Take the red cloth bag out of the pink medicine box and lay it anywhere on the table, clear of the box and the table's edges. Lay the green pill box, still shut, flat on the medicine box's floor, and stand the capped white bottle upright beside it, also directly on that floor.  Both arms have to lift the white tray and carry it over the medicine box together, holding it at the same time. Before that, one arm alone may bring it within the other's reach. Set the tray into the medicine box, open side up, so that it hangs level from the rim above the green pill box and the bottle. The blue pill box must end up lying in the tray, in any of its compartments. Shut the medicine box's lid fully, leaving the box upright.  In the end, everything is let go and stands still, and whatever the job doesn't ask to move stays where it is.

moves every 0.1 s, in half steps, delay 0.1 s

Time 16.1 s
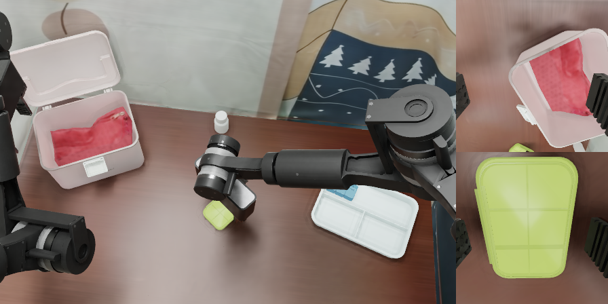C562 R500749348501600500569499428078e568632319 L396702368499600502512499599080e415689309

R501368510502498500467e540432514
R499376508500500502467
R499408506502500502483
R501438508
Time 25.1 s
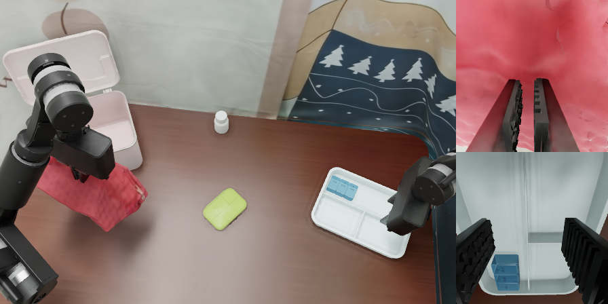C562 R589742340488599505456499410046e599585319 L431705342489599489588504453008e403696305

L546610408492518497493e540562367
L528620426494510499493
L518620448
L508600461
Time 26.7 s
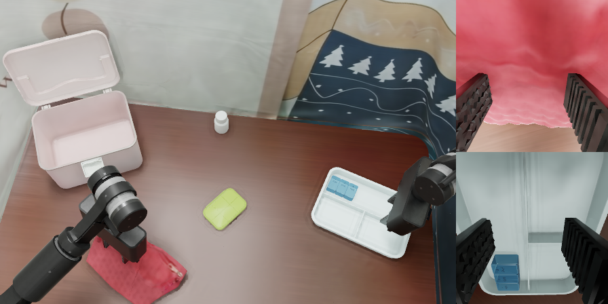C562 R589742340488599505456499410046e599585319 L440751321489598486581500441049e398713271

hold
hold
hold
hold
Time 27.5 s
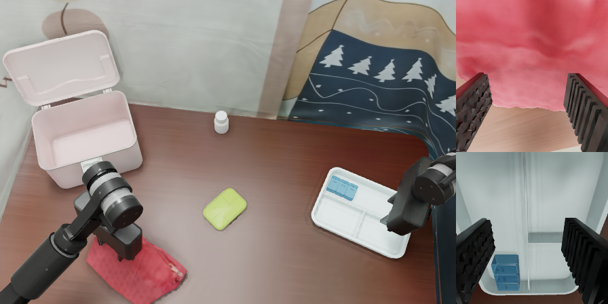C562 R589742340488599505456499410046e599585319 L439742321488598485580501441065e401712275

L564446529506506495514e538476554
L595482544507508493500e537472558
L606500553508510495500
L617506555509510493500
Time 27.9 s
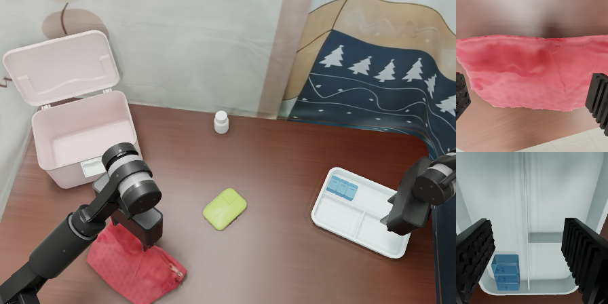C562 R589742340488599505456499410046e599585319 L457736329491599490577500437079e410707285

L621508555507510493500
L621510553508510495500e540452570
L621508553509510493500e536446574
L613508558509512495500
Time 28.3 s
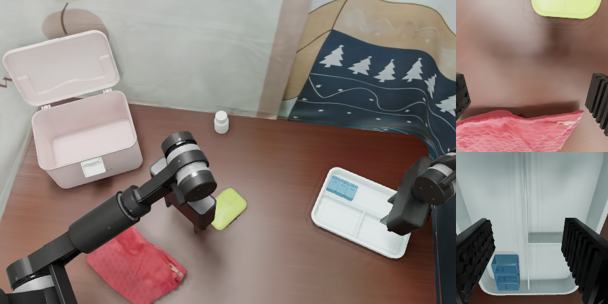C562 R589742340488599505456499410046e599585319 L483739340497600496572500431079e421698295

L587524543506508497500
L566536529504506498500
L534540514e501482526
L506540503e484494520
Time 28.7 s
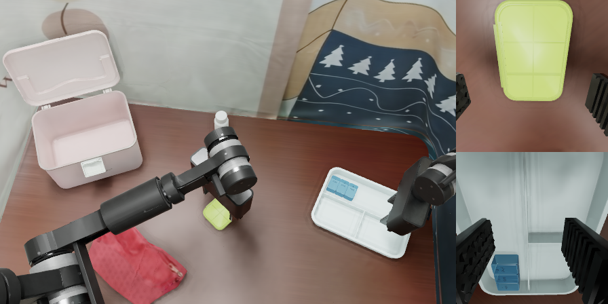C562 R589742340488599505456499410046e599585319 L499746346500600499569499427079e427692302

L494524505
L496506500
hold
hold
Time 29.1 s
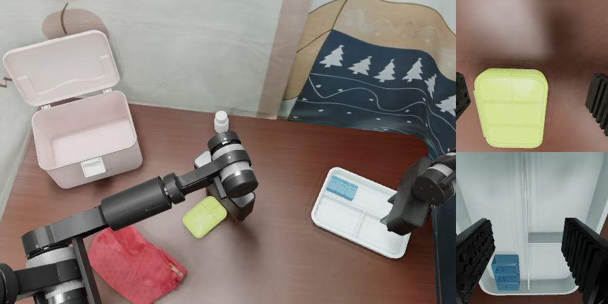C562 R589742340488599505456499410046e599585319 L498749347499600500569500427079e426691304

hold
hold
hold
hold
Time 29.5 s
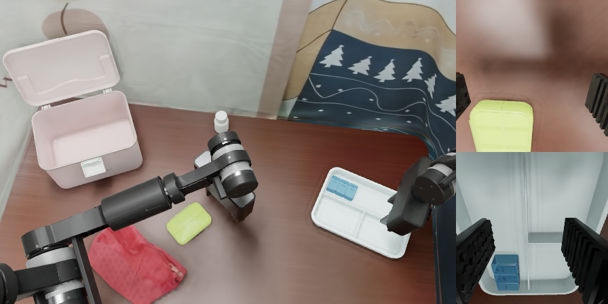C562 R589742340488599505456499410046e599585319 L498749347499600500569500427079e426691304

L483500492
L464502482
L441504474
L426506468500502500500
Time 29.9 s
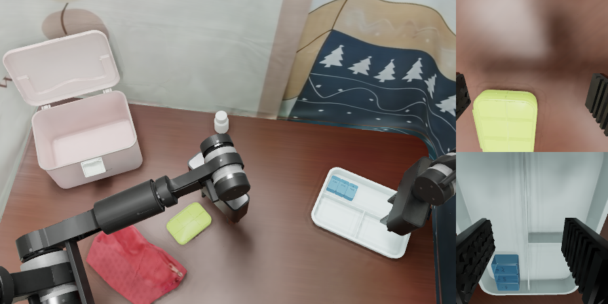C562 R589742340488599505456499410046e599585319 L492748344500600500568500427079e421694302

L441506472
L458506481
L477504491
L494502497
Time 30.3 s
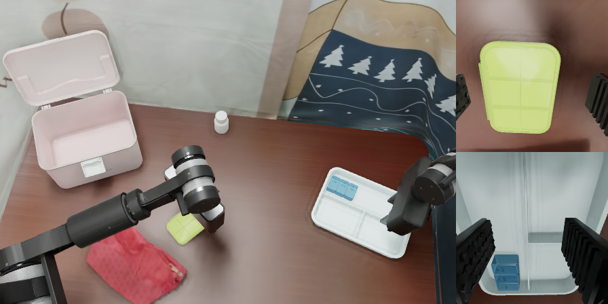C562 R589742340488599505456499410046e599585319 L482748340500600500568500427079e412700299

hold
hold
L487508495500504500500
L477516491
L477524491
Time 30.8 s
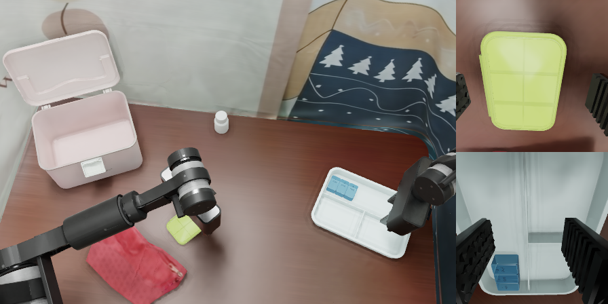C562 R589742340488599505456499410046e599585319 L481749340500600500567500426079e410700298

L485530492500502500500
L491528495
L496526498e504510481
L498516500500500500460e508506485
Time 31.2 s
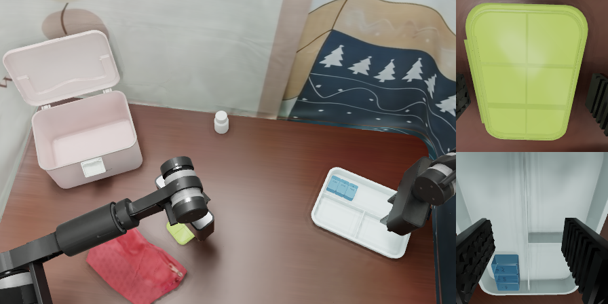C562 R589742340488599505456499410046e599585319 L477756339499600501566501425079e407703296

L502504496498500500460
L502500498498500500460
L502500500500500500460
L500500500500500500460
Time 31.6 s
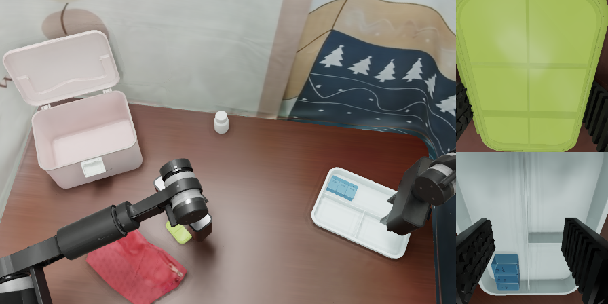C562 R589742340488599505456499410046e599585319 L477757339499600500567501425063e407703294

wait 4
L500476500
L500454500
L495426507502496500490
L485404514502490502490
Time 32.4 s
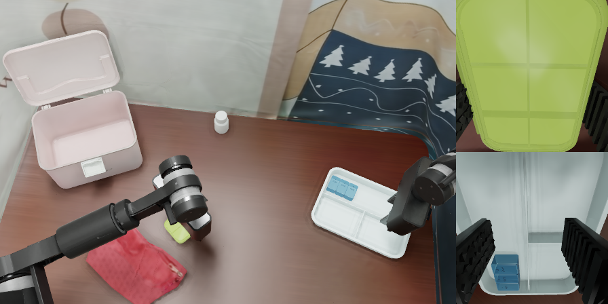C562 R589742340488599505456499410046e599585319 L476748338498600500567501426063e408702296

L458408535502474504490
L429418552503458506490
L420424557503454506490
L418424559503452508490
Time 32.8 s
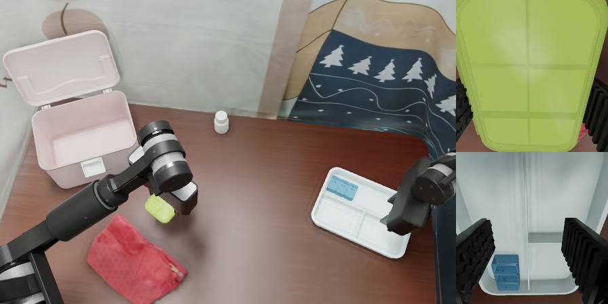C562 R589742340488599505456499410046e599585319 L466732345495600499582504443063e409699300

L412430562503450508490e477470549
L411434564505452508490e468466552
L401446569505452509490
L399458570503450510490
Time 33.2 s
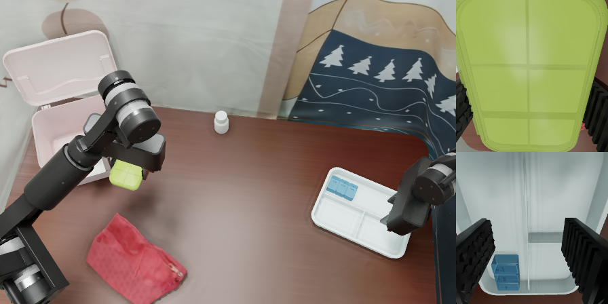C562 R589742340488599505456499410046e599585319 L447718357489599499597511476063e405694309

L395474572503450510490
L393484572503450508490
L399492566503454508490
L406496561503458508490e455472531
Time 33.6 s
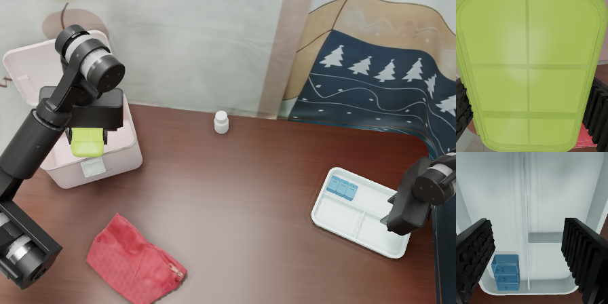C562 R589742340488599505456499410046e599585319 L422713373482598495597519517063e398688316

L432498542501470506490e464478524
L453496529500482504490
L479498514500492502490
L494498505
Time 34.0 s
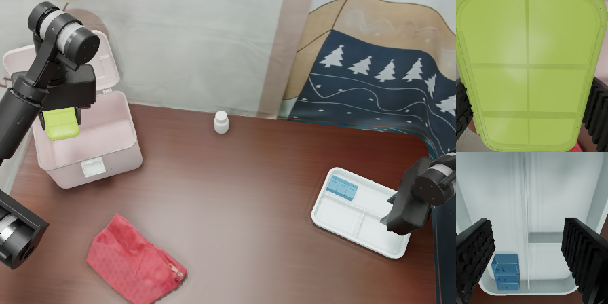C562 R589742340488599505456499410046e599585319 L411712380480598492592522532063e393685320

hold
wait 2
L498524500
L498548500
L496580496
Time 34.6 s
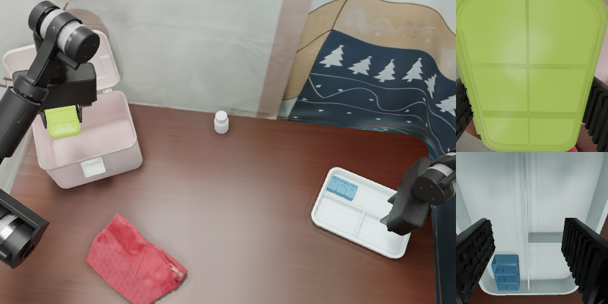C562 R589742340488599505456499410046e599585319 L412716381481598493592521533063e392686319

L496606496
L493612495
L493610493498502500490
L495586494
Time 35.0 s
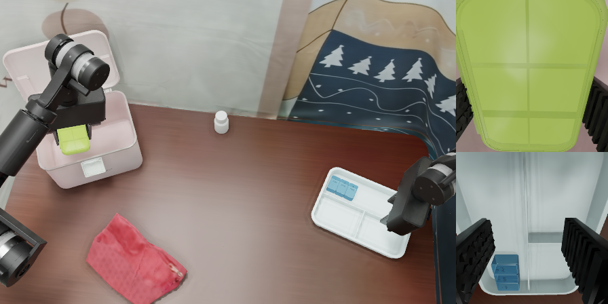C562 R589742340488599505456499410046e599585319 L412738382481598494592520533063e390691313

L495562494
L498546496
L498536496
L498532496
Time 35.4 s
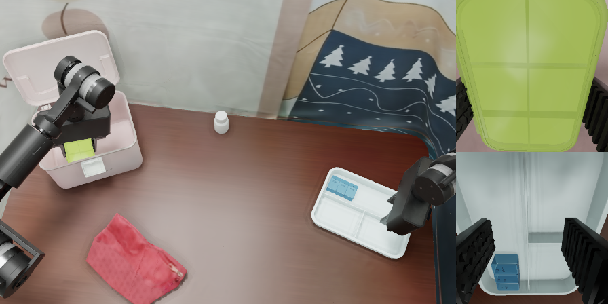C562 R589742340488599505456499410046e599585319 L411748381481598493592520533063e389694310

L500530498
L500516498500502502518
L500504498500500502518
L500502498500500500512
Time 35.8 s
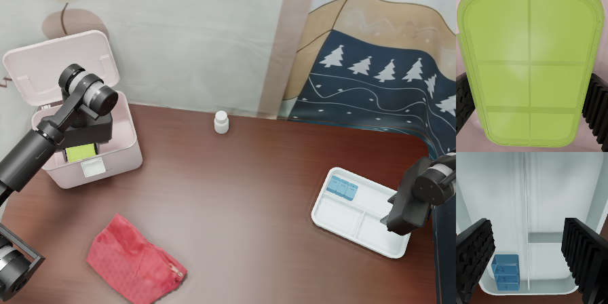C562 R589742340488599505456499410046e599585319 L411753381480598493592521532074e389694309

hold
hold
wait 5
L502478502
L506456503
